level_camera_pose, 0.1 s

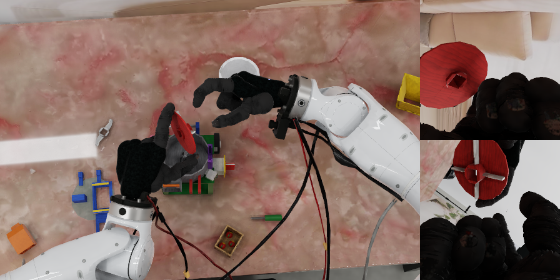R -4 853 366, -76 -14 -64, 64 1 -77, 36, tips 7 -122 200, 5 -171 199, 8 -122 129, 21 -120 123, 32 -118 111. L -71 931 354, 74 30 60, -40 -52 75, 81, tips -39 95 192, -34 197 197, -1 122 126, 9 123 120, 18 125 100. Camera 1214, 0 94 35, 100 0 0
R499713341424486436564501423036t500500500i500500500m500500500r500500500l500500500 L482733338574530560460448575081t500500500i500500500m500500500r500500500l500500500

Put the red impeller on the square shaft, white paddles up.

R498726344422467447559485421039 L482733338574529560460448575067i499500500
